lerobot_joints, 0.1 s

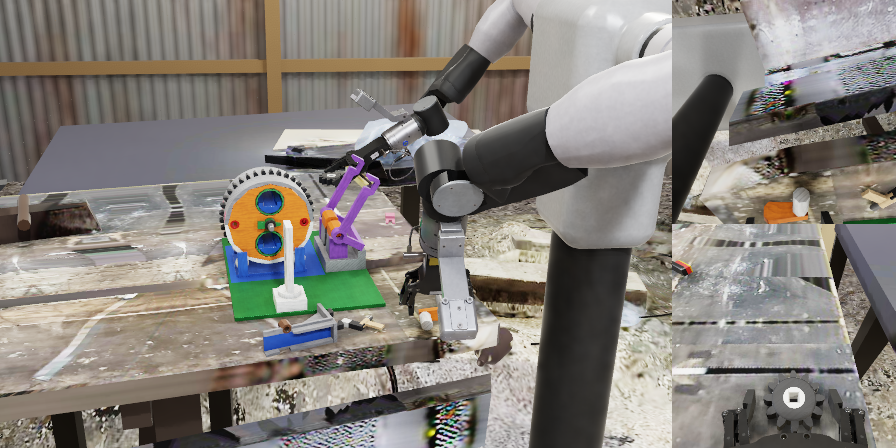R joints 45 99 -100 -97 82 -26 7, 389 -482 23, 85 15 -50, 19 -98 2, 69. L joints -105 69 131 -116 139 -21 44, 284 173 32, -7 -47 -88, 100 -5 -5, 63. Camera 489 1137 531, -6 -93 -36, -100 6 0
{"right_j1.pos": 45.0, "right_j2.pos": 99.2, "right_j3.pos": -99.7, "right_j4.pos": -97.0, "right_j5.pos": 82.0, "right_j6.pos": -25.9, "right_j7.pos": 6.6, "right_grip.pos": 98, "left_j1.pos": -104.9, "left_j2.pos": 68.7, "left_j3.pos": 131.1, "left_j4.pos": -116.5, "left_j5.pos": 139.1, "left_j6.pos": -20.9, "left_j7.pos": 44.3, "left_grip.pos": 90}

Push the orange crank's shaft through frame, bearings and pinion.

{"right_j1.pos": 45.1, "right_j2.pos": 99.2, "right_j3.pos": -99.6, "right_j4.pos": -96.9, "right_j5.pos": 81.9, "right_j6.pos": -25.7, "right_j7.pos": 6.7, "right_grip.pos": 100, "left_j1.pos": -104.0, "left_j2.pos": 68.0, "left_j3.pos": 131.2, "left_j4.pos": -116.3, "left_j5.pos": 138.9, "left_j6.pos": -20.6, "left_j7.pos": 43.3, "left_grip.pos": 90}
